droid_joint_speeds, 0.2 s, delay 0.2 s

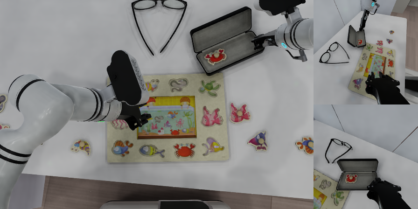R joints 55 94 -135 -32 -96 -42 163, 509 -222 39, 36 17 -92, 42 -91 0, 4. L joints -25 -118 102 93 141 84 -143, 315 65 83, 14 -40 -91, -94 -34 0, 26. Camera 151 2 852, 23 4 -97, 1 -100 -4

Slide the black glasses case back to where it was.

[-0.47, -0.29, 0.06, -0.41, 0.01, 0.24, -0.05, 1.00, 0.00, 0.00, 0.00, 0.00, 0.00, 0.00, 0.00, 0.60]
